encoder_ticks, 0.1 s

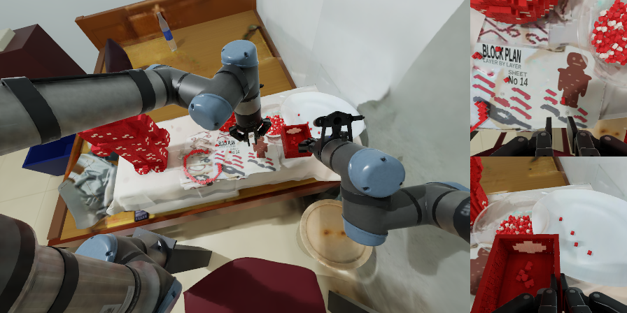R joints 113 -73 132 -192 -91 4, 487 -52 109, 64 26 -73, 33 -94 -4, 7. L joints -104 -100 -111 -61 87 -40, 450 140 106, -5 -4 -100, 44 -90 1, 22. Camera 121 27 654, 42 25 -88, 27 -95 -14
3335,1222,3547,-141,1014,2090,7,869,905,782,1355,3039,1592,22

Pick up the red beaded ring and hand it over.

3324,1225,3524,-118,988,2118,0,867,938,716,1430,3062,1420,21
